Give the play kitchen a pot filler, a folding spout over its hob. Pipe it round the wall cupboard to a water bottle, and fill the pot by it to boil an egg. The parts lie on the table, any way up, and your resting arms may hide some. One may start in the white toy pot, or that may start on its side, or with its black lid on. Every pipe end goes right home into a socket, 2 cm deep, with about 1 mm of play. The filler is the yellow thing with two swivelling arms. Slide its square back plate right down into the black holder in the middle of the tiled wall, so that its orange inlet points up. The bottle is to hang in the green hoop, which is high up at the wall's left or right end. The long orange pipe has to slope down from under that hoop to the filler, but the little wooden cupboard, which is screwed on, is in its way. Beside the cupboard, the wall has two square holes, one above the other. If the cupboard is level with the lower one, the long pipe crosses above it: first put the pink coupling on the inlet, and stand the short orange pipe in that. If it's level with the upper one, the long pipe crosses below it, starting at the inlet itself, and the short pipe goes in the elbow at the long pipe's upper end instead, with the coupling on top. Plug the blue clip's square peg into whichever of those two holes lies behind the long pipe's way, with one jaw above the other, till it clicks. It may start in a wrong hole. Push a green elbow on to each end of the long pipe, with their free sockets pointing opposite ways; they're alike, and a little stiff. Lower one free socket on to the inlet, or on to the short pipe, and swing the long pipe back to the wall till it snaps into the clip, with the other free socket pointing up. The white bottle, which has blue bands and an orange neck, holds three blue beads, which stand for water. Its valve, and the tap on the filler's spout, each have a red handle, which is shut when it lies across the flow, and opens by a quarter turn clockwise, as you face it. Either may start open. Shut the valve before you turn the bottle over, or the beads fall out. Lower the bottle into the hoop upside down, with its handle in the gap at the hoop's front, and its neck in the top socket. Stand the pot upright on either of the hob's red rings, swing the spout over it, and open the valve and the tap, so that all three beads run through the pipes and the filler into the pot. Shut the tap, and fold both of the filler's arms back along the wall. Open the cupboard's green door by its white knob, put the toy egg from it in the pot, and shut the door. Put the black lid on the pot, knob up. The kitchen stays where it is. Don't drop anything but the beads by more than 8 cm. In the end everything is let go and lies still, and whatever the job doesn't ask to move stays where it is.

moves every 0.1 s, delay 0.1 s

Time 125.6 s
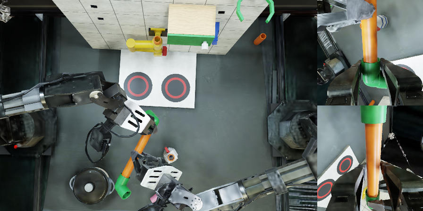C584 R482684232432560543441421518021 L493688249546578459431561539028

L501499504
L501499503
L501500503
L501499504
L501499503
L501500503
L501499504
L501499503
L501499503
L501500503
L501499503
L500499503
L500500503
L500499501
L499500500
L497500497
L496501494
L495501494
R500501502 L493502490
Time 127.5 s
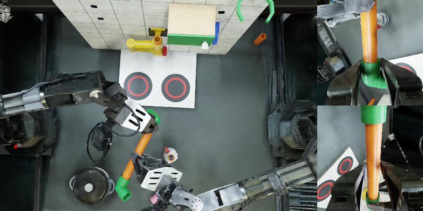C584 R482684232432560543441421517021 L494688249548578460431562539028

R500500504 L491502488
R500500503 L491502488
R500500503 L490502487
R500500504 L490502485
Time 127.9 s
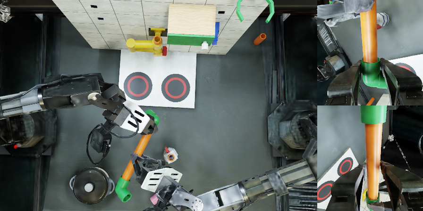C584 R482684231432560542441421517021 L494688248549578461431562538028

R501500506 L490502485500502502490
R500500506 L490502485500502502490
R500500507 L490502486
R500500508 L491502488
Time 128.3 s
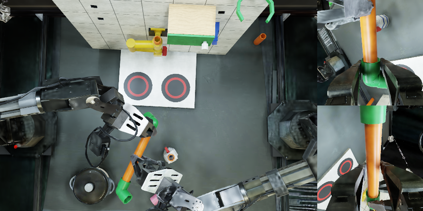C584 R482684230431560541441421517021 L492688246548578461431562538028

R500501507 L493502490
R501500507 L493502491
R500500506 L493502491
R501500506 L493502492
R501501506 L493502492
R500500506 L493502491
R500500507 L493502491
R500500506 L493502491
R500500506 L493502491
R500500506 L493502492
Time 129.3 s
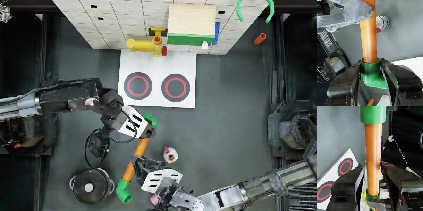C584 R482684230431560542441421517021 L492688246549578461431562538028

R500500505 L494502492
R500500506 L494502492
R500499505 L494502491
R500500506 L494502492
R500500506500502500524 L494502492500503502490
R500500506500502500524 L494503492500502502490
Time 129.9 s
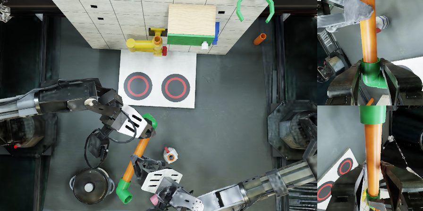C584 R482684231432560542441421518032 L492688246548579461431561539028

R500500505500501500519 L495502492
R500500504 L497501494
R499499504 L498500496
R499499504 L498501496
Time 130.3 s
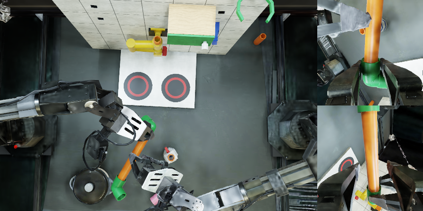C584 R482684231432560542441421518043 L491689245547579461431560539028

R503495501 L498500496
R506492500 L498501497
R513487495 L498502496
R518484491501499499500 L498501496
R522483489503498496500 L498501496
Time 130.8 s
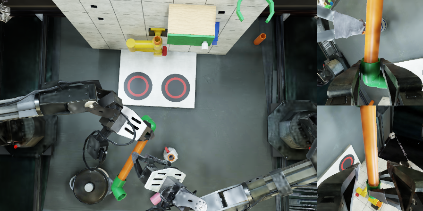C584 R486681231433560543441421519043 L491689245547579461431560539028

R524485492505497493500 L498500496
R523490501507496489477 L497501497
R522492506508494486477 L497501496
R520495511510493483486 L498500496
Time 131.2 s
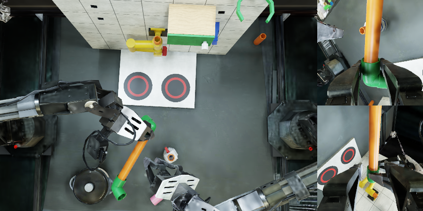C584 R495678229440566545429430508022 L491689245547579461431560539028

R519498513510493482500 L498500496
R519499515511494482500 L498500497
R518498517511494482500 L498500497
R518496518511494482500 L498500496
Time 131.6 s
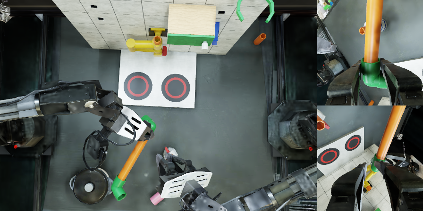C584 R501678232450571549416445494021 L491689245547579461431560539028

R517496518510494482500 L498500497
R517495517510495483500 L498500497
R517494518510495483500 L498499498
R517495517511494482500 L499500498
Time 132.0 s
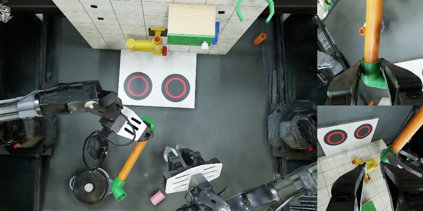C584 R508679237462574555407467481021 L491689244546579461431560539028

R517493517511494482500 L499499497
R517495517511494482500 L498500497
R517494518511494482500 L499499497
R518495518511494482500 L499500497
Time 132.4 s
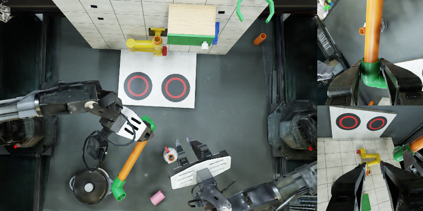C584 R514678242474574562405491470021 L491689244546579461431560539028

R519497519512494481500 L499500498
R519498519512494481500 L499499498
R519499519512493480500 L499499498
R520499519512493480500 L501499501500498498490
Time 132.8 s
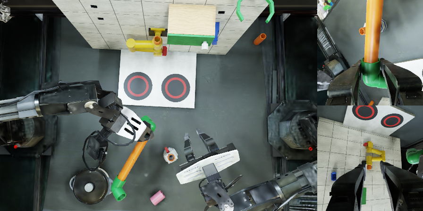C584 R521678247484570570409516463021 L491689244546579461431560539028

R520499519512494480500 L502499504500495497490
R520499519513494480500 L504497510500490494490
R520499519513494479500 L506496514500486492490
R519498518512493479500 L508495520500483490490
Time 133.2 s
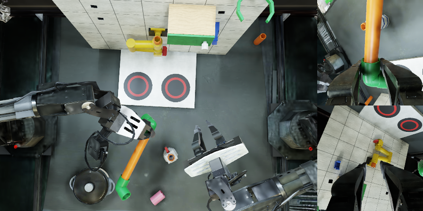C584 R528678252492562578418541460021 L493688247555576466431564533028

R520499518512493479500 L508494523501481489490
R520499518513493479500 L508494526500481488490
R520499518513493479500 L508494527500481487490
R519499518513494479500 L508494528500481487490
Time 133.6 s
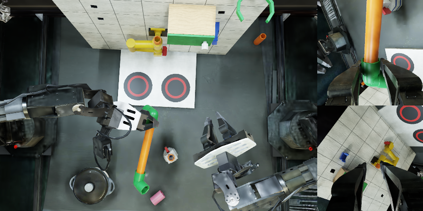C584 R536678259499550587435566461021 L497686256573566482436575516028

R519499517513494479500 L507494528500480487490
R519499517513493478500 L507492528500481486490
R519498516513493478500 L507492528500482486490
R519498516513493478500 L506492527500483485490
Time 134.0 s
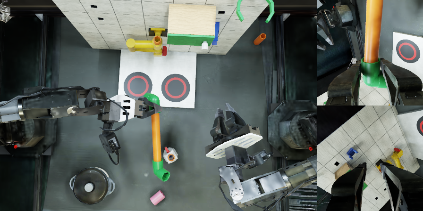C584 R542677264502539592452581466021 L499684265583555498445583503028

R519499515513493478500 L505492527500482485490
R519499515513493478500 L505492527500483484490
R518499514513492478500 L505491525501484484490
R518499514513492477500 L505492526501485484490
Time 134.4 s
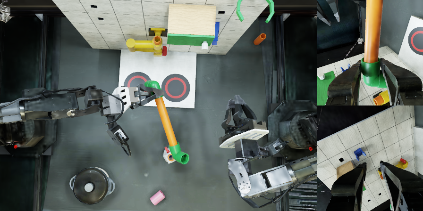C584 R551677270501524597477595477021 L501680276592536518465593493028

R518498514513492477500 L505496527499483485490
R517499513513493477500 L504496527499484485490
R517499514513493477500 L504496527500485484490
R515499512512494479500 L504496527501486483490
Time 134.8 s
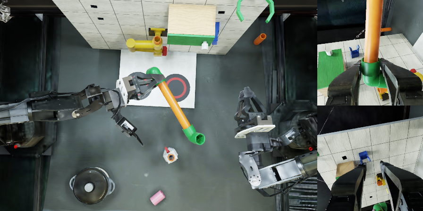C584 R558676276497511599501599489021 L503677286592518536486598486028

R514499511511494481500 L503495527502487483490
R509499507509495485500 L503494525502489484490
R505500504507496488500 L502496523502491487490
R502501502505498491500 L501497517502493491490
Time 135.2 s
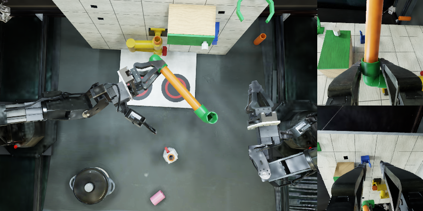C584 R562676279494505600512599496021 L504675293588503547504599486028

R500501500504499493500 L501497514502495494490
R498501499503499494500 L502497512501497495490
R498502499503499494500 L503496513501498496490
R498501499503499495500 L504494510501499496490
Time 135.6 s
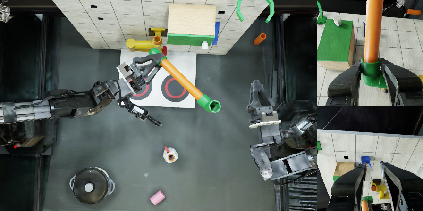C584 R563676279493504600514599497021 L504675298586498551510599487028

R498502499503499495500 L504495508
R498502499503500495500 L504494508
R498502499503500495500 L504493508
R498501499502499495500 L504495507
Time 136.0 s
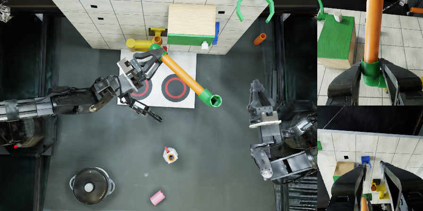C584 R563675279493503600514599497021 L504674301586497552511599488028

R498502499502500495500 L504496506
R498502499502500495500 L504496504
R498502499502500495500 L503495503
R498502499502499495500 L503495502
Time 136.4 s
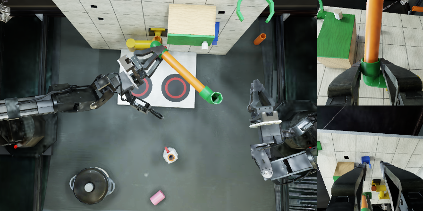C584 R563675279493504600514599497021 L504674301586497552511599488028

R497502499503499495500 L503497501
R498502498503499495500 L502497502
R497502499502500495500 L502496501
R497502498502500495500 L502496502
R497502499502500495500 L502496501
R497502499502500495500 L502497501
R497501499502499495500 L502496501
R497502499503499495500 L502496501
R497502499503499495500 L502496501
R497501499502500495500 L502497501
R498502499502500495500 L502496501
R498502499502500495500 L501497501
R497502499502500495500 L501497501
R497502498502500495500 L501497501
R498502499502500495500 L501497501
R497501499502500495500 L501497501
R497501498502499495500 L501497501
R497501498503500495500 L501498501
R497502499502500495500 L501498501
R497501499502500495500 L501498501
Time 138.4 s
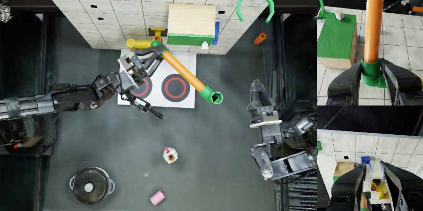C584 R563676279493504600514599497021 L505674302586496551512599488028

R497501498502499495500 L501498501
R496502499502499495500 L501498501
R496502498502499495500 L501498502
R497501499503500495500 L501497503
R497501499503500495500 L502496507
R497502499502500495500 L502496509500499500490
R497501499502500495500 L502495511
R497502499502500495500 L502497511500499500490
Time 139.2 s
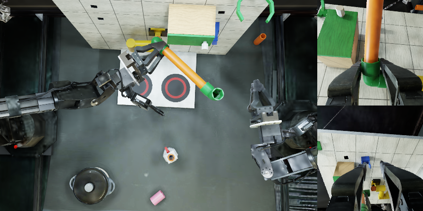C584 R563676279493504600514599497021 L505672305585496552512599488028

R497502499503500495500 L501498508
R497502499502500495500 L501499507
R497501499502500496500 L502499507499499500490
R497501499502500495500 L502499507
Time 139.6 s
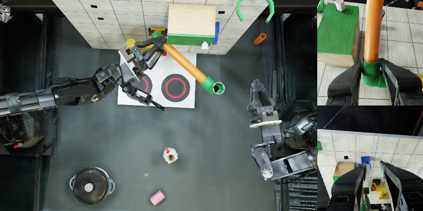C584 R563676279493504600514599498021 L505672307585496553512599488028

R497501499502500495500 L501500506
R497502498502500495500 L502501506
R497502499502500495500 L501501505
R497502499502500495500 L501501503
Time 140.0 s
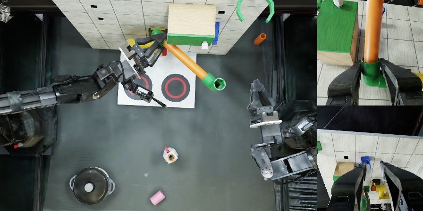C584 R563676279493504600514599497021 L505673309584496554512598487028

R497501499502500495500
R497501499502500495500
R497502499502500495500
R497502499503500495500
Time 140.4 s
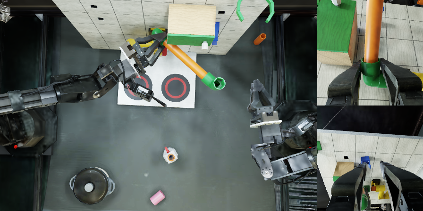C584 R563675279493504600514599498021 L506673310584496554512598487028

R497502499503500495500 L500498500
R497502499502499495500
R497501499502499496500
R497501499502500495500
R497501499502500496500
R497501499502500496500
R497501499503500495500
R497501499503500495500
R498501499502500495500
R497501499502500495500
R497501499502500495500
R497502499502500495500
R497501499502500495500
R497501499502500495500
R497501499502500495500
R497501498503500495500
R497501499502500495500
R497502499502500495500
R497501499502500495500
R497501499502499495500
R497502499502500495500
R497502499502500495500 L500501499
R496502498502499495500 L500502499500499500490
R497502498502499495500 L500504499
R497501499502499496500 L500503498499499501490
R497502499502500495500 L500504498
R497501499503500495500 L500503498
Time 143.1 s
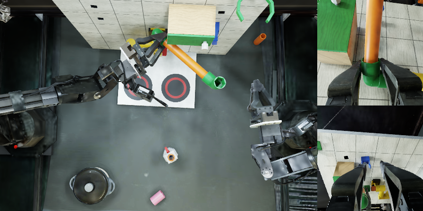C584 R563675279493504600514599497021 L506674309584497555512598486028

R497502499502500495500 L499503500
R497502499502500495500 L499503499
R497501499502499496500 L499503500
R497502499502500495500 L499504499
R497502499503500495500 L500504499
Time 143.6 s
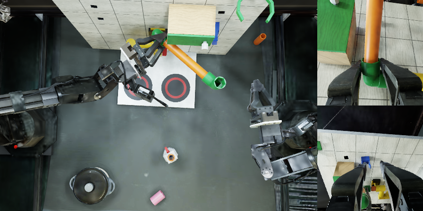C584 R563675279493504600514599497021 L506674309583497555512598487028

R497501499503500495500 L499504500
R497501499502500496500 L499505499
R497502499502500495500 L499505499
R497502499502500495500 L499506499
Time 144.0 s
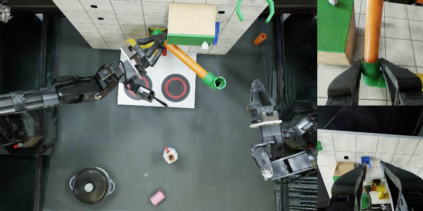C584 R563675279493503600514599498021 L506674309583497555512598487028

R496502499502499495500 L499508500
R497502499502500495500 L499510499
R497502499502500495500 L498513499
R497502499502500495500 L498513499
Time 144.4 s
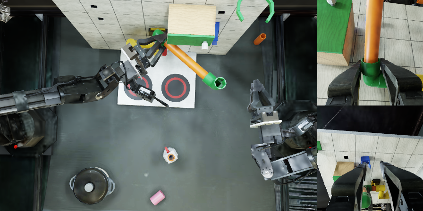C584 R563676279493504600514599497021 L506675309584496555513598487028

R497501499503500495500 L498516499
R497502499503500495500 L497517499
R498502499502500495500 L497520498498500502490
R497501499502500496500 L497523499498500503490
